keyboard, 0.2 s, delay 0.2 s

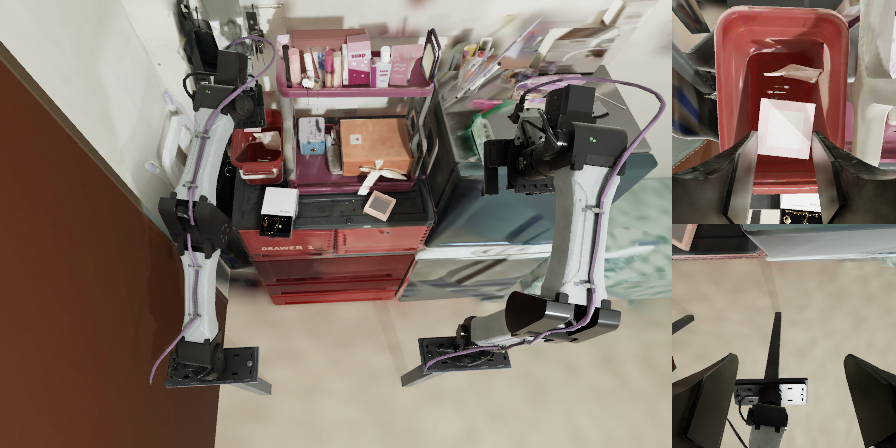R 353 621 412, 0 88 47, 100 -1 3, 87. L -214 719 679, 0 74 67, 100 -4 5, 44. Camera 923, 1 88 47, 100 -1 0

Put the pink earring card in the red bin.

L> f30 w2 k3 j1 x11
